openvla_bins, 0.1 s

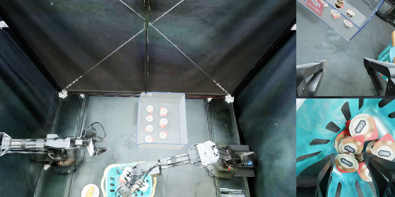R -82 478 1082, -23 66 71, -77 -57 28, 48. L -237 264 1122, 83 13 54, 41 52 -75, 62. Camera 1238, 1 -46 -89

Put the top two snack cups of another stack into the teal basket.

127 121 114 128 128 128 202 128 128 128 128 128 128 255
